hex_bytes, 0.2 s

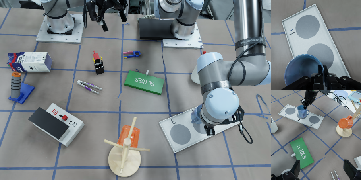R -35 436 521, 40 79 -47, -68 -8 -73, 88. L 348 676 259, 29 94 18, 3 18 -98, 6. Camera 772, 7 86 51, 100 -8 0

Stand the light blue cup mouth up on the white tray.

80080080080080080000083B81E80E7E78307C4FF3
